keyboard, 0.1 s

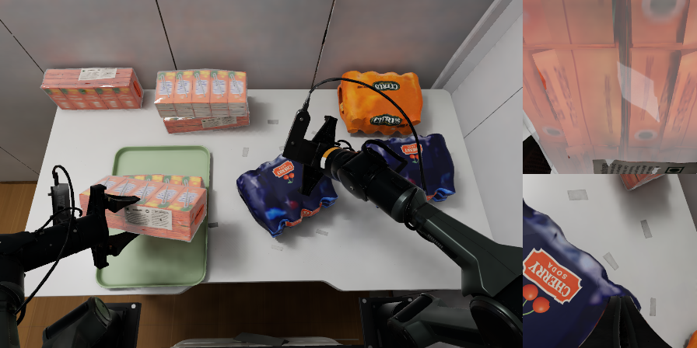R 102 660 346, -33 77 55, 33 -46 83, 0. L -242 664 196, 59 63 50, 10 -67 73, 70. Camera 862, 2 92 40, 100 -2 0

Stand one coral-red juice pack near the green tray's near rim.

L> d2 f2 s7 k4 x40
